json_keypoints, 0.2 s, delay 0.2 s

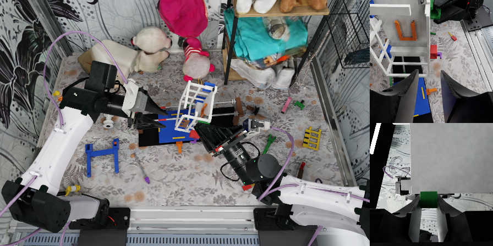R 187 -30 323, 77 56 31, 22 22 -95, 20. L 218 76 312, -11 -96 -25, -97 16 -19, 32. Camera -157 -10 963, 49 3 -87, 1 -100 -3
{"right": {"points": [94.3, -97.3, 286.0, 182.5, -34.8, 341.7, 191.4, -26.2, 303.7]}, "left": {"points": [231.2, 191.6, 342.4, 192.3, 80.6, 307.1, 243.0, 72.0, 316.9]}}

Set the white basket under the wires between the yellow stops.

{"right": {"points": [93.6, -96.9, 284.3, 183.8, -31.5, 330.0, 188.2, -27.3, 310.9]}, "left": {"points": [237.5, 182.7, 343.3, 202.1, 70.4, 309.0, 251.4, 63.1, 320.0]}}
